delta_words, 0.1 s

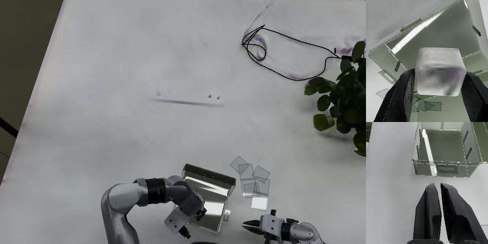R 205 971 106, -84 50 21, 25 1 97, 5. L 47 956 155, 13 99 8, -69 3 73, 43. Camera 1057, 1 91 42, 100 -2 0

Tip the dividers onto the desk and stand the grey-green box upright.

R right 0 tipaway 0 close 1 L right 16 down 13 away 10 tipaway 3 cw 1 tipright 1 close 16
